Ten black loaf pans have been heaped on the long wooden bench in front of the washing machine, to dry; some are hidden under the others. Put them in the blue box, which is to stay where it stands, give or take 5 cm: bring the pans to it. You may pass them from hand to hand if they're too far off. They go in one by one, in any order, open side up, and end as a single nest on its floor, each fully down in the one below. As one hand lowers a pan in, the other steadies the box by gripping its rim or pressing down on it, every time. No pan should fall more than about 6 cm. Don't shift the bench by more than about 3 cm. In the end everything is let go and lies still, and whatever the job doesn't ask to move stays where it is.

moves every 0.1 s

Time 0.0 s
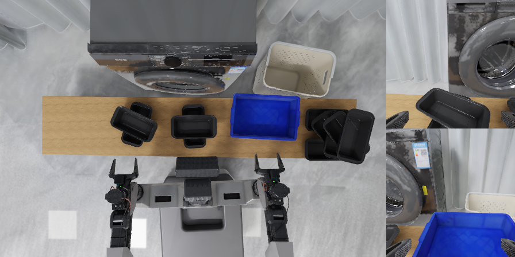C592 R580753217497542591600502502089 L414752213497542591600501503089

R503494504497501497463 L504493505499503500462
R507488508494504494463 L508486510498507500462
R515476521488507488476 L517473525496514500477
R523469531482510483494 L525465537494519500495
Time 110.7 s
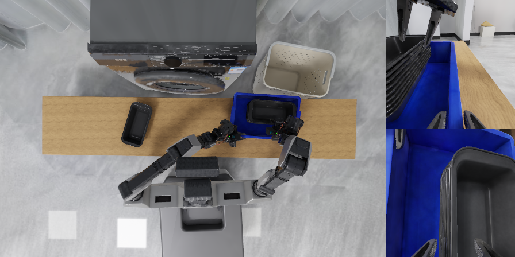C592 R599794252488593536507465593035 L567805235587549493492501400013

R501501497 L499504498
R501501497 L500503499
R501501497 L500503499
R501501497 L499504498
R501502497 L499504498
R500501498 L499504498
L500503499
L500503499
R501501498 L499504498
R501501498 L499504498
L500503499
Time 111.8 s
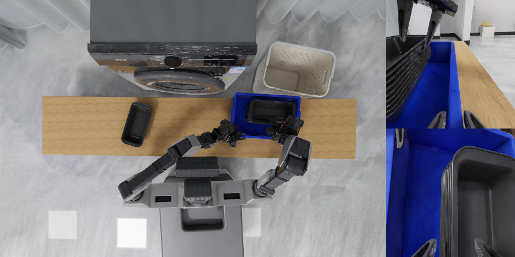C592 R599794252488593535507465594035 L567805235587549493492501400013

R500494498500500500517 L500502499500500501527
R501487497500500500517 L499501498499500501528
R503470496501500499510 L495493498499500501533
R504455496 L491487498499501501516
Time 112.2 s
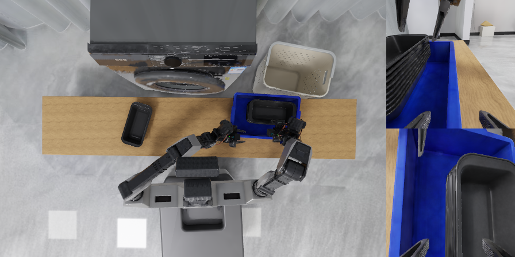C592 R599788248487594532508469595051 L566804234586550493492500400047

R504451498 L476477501498498502507
R504454498503500499500 L464470505498495502500
R503467498 L446480508495491504500
R503478500 L436493511493488505500
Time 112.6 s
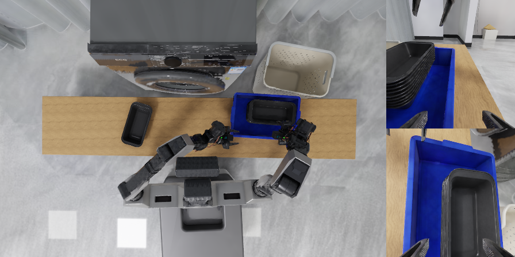C592 R600773247488593534507466594051 L553794235587550497498496400051

R502489500 L426505513492486507500
R501495500 L425507511491486507500
R501499500 L426506508491486506500
L427502510492486506500
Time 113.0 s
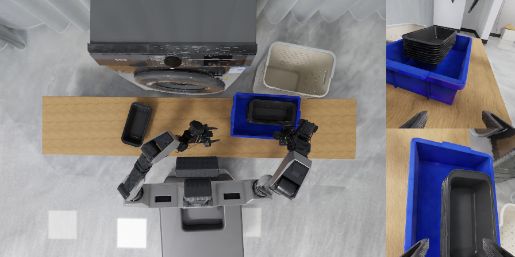C592 R601772247488593534508466594051 L525797239582556507518485403051

L426503510492486506500
L427503510492486506500
L427504509491486506500
L427503509491486506500
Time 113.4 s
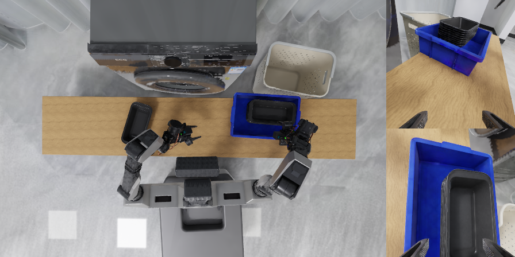C592 R601772247488593534508466594051 L498798243576563514536476410051

L427503510491485506500
L427502510491485505500
L427503509491485506500
L426504509491485506500
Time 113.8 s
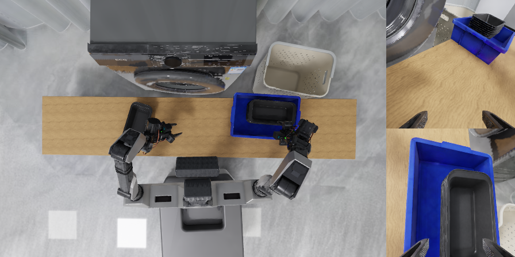C592 R601772247488593534508466594051 L471798247569569521554469422051

L427503508492485506500
L426503509492484506500
L427503508491485506500
L426503509491485506500
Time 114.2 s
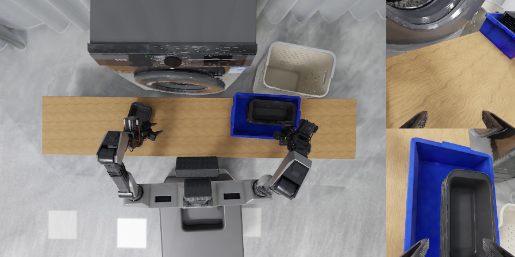C592 R601772247488593534508466594051 L443800250560576524569466437051

L427502511492484505500
L427502511492484505500
L427502510491484506500
L428502509491484505500
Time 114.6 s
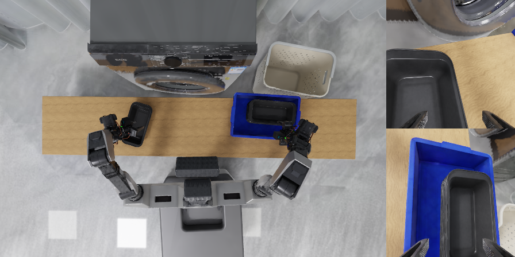C592 R601772247488593534508466594051 L416799254550583527582465455051

L438503507492486504500
L445504505493488504500
L462504503495492502500
L473503501496494501500
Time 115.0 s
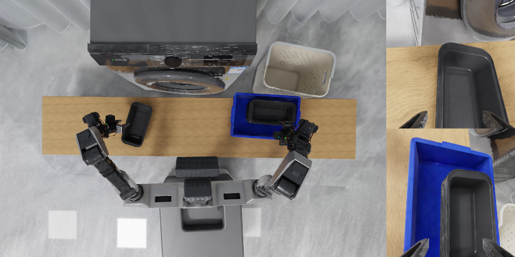C592 R601772247488593534508466594051 L397800257542586528589467468051

L487503498497497501500
L495502498
L499502497
L500502497
L500502497
L500502497
L500502496
L500502497
L500501497
L500501497
L500501497
L500501497
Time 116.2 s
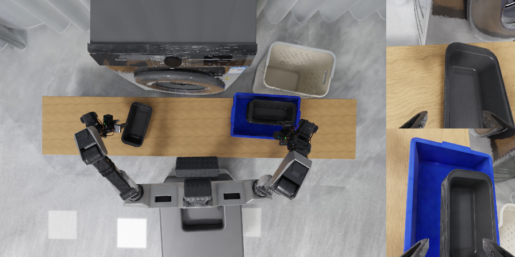C592 R601772247488593535508466594051 L396800257542587527589467470051

L500501497
L500501498
hold
L500507499
L500513500
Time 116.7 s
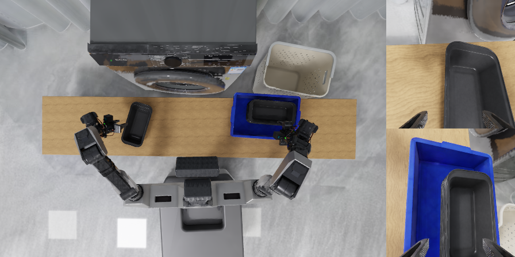C592 R601772247488593535508466594051 L395801257541587527589467470051

L503523501
L505530501
L509528501
L510524501498500499500
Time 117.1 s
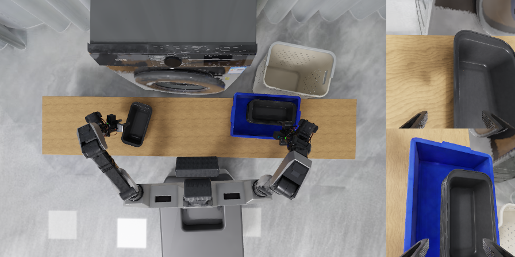C592 R601772247488593535508466594051 L396811258541587528590467472051

L508515502499500499460
L507510501500500499460
L504505500500500500462
L503502500499501500482
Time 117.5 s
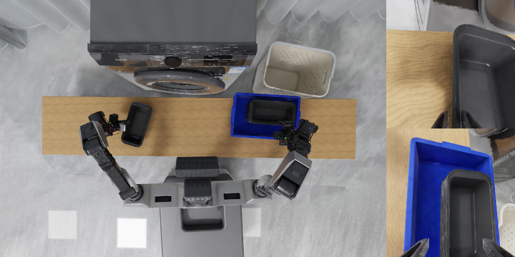C592 R601772247488593535508466594051 L398814259541587528590466472008

L502501500499500500493
L502502500500500500493
L502502499500501500493
L502501499
